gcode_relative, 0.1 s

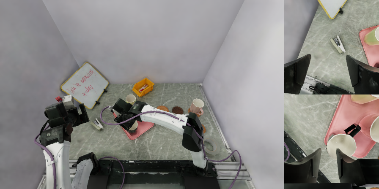R 211 115 149, 24 41 -88, 87 -50 0, 38. L 209 385 244, 77 28 -58, 35 -94 0, 87. Camera -120 8 816, 66 2 -75, 1 -100 -1

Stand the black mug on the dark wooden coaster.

T1 G91 G1 X-0.9 Y1.3 Z-5.0 A0.0 B0.0 C-0.3 S37.3
